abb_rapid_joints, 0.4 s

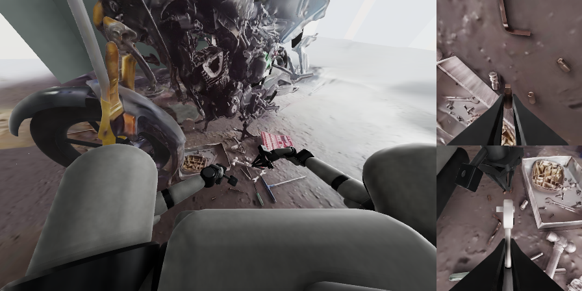R joints -10 46 -21 -90 8 -13 -77, 462 -137 193, -11 81 -57, 99 14 1, 7. L joints -8 36 -53 -112 -70 26 -69, 431 57 103, 22 -4 -97, -86 46 -21, 11. Torso joints 16. Base. Camera 67 59 750, 70 0 -71, 0 -100 0
T_ROB_R: MoveAbsJ [-9.7,45.7,-21.3,-89.7,7.8,-13.2,-76.5], vmax, fine, tool0;
T_ROB_R: g_MoveTo 6.9;
T_ROB_L: MoveAbsJ [-8.0,36.0,-52.8,-111.5,-69.8,26.4,-68.6], vmax, fine, tool0;
T_ROB_L: g_MoveTo 11.2;
Set_torso [16.3];
Set_base [0.0,0.0,0.0];

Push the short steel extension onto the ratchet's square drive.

T_ROB_R: g_MoveTo 0.0;
T_ROB_L: MoveAbsJ [-7.1,44.0,-51.6,-119.6,-65.3,15.4,-57.0], vmax, fine, tool0;
T_ROB_L: g_MoveTo 0.0;
